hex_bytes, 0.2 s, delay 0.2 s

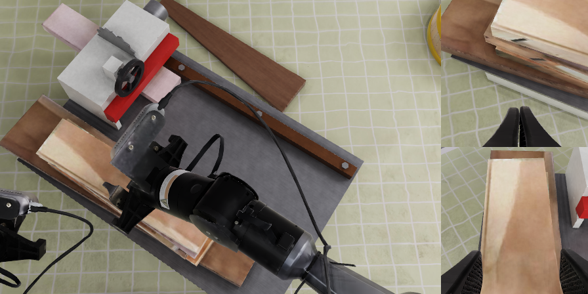R -140 683 221, -66 64 40, 51 0 86, 48. L -284 686 162, 14 76 64, 98 -1 -21, 0. Camera 934, 0 93 36, 100 0 0

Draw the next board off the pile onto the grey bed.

79A80986D7FD7918080017FD7FC800800800800FFF
